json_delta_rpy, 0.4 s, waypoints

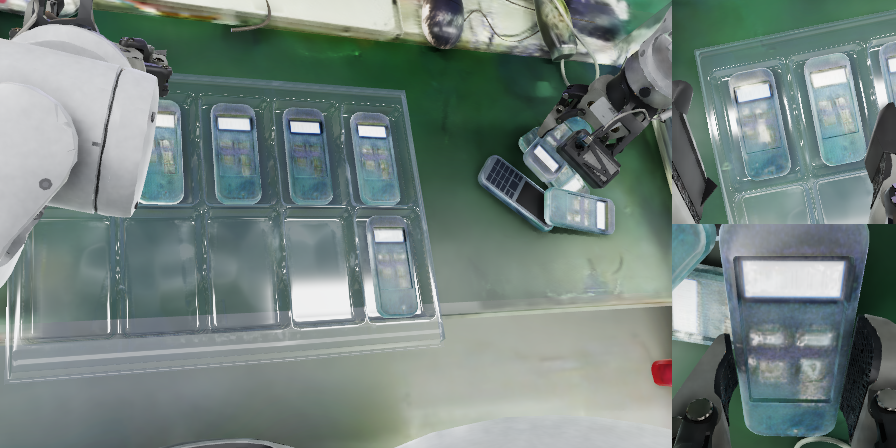R 470 -403 59, -7 9 -99, 75 67 0, 54. L 464 182 206, 67 -12 -73, -18 -98 0, 77. Camera 146 190 704, 29 -35 -89, -11 -94 33

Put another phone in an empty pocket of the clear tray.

{"right": {"position": {"x": -20.6, "y": 38.9, "z": 16.7}, "rotation": {"roll": -0.4, "pitch": 0.1, "yaw": -23.7}, "grip": 0.11}, "left": {"position": {"x": -0.1, "y": -0.1, "z": 0.1}, "rotation": {"roll": 0.1, "pitch": 0.0, "yaw": 0.0}}}
